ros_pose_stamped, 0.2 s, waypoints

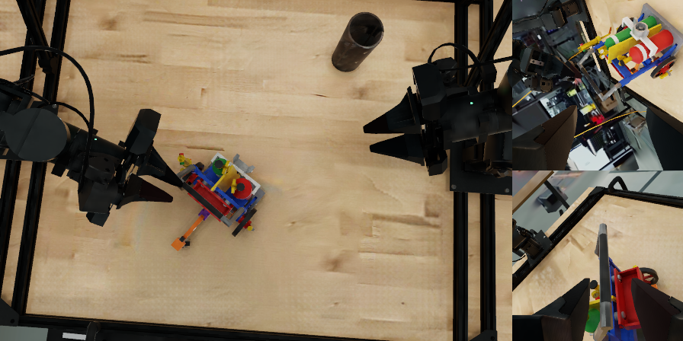R 118 -110 214, 30 85 -43, 68 -51 -53, 29. L 27 183 245, 21 -90 -39, 34 44 -83, 47. Camera 148 21 756, -12 -1 -99, -7 100 0
right_pose: {position: {x: 0.1176, y: -0.1101, z: 0.2139}, orientation: {x: -0.807, y: -0.251, z: -0.319, w: 0.428}}
right_gripper: {position: 0.0288}
left_pose: {position: {x: 0.0271, y: 0.1827, z: 0.2451}, orientation: {x: 0.089, y: 0.828, z: -0.522, w: 0.185}}
left_gripper: {position: 0.0472}

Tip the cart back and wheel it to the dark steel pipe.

right_pose: {position: {x: 0.1184, y: -0.1051, z: 0.2125}, orientation: {x: -0.807, y: -0.250, z: -0.318, w: 0.430}}
right_gripper: {position: 0.0291}
left_pose: {position: {x: 0.0272, y: 0.1826, z: 0.2454}, orientation: {x: 0.089, y: 0.828, z: -0.522, w: 0.185}}
left_gripper: {position: 0.0477}
